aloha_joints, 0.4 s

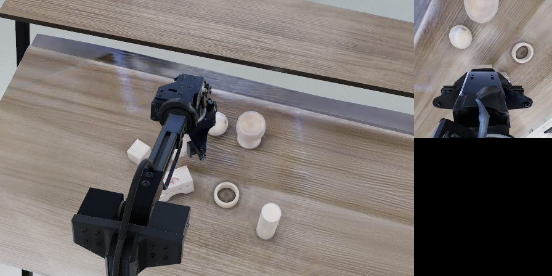R joints 3 23 4 1 63 56, 363 20 79, 0 0 -100, -81 -59 0, 29. Camera -8 -99 852, 44 11 -89, 24 -97 0
[0.047, 0.399, 0.078, 0.022, 1.097, 0.976, 0.57]

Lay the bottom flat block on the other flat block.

[0.075, 0.235, 0.283, 0.024, 1.034, 1.010, 0.00]
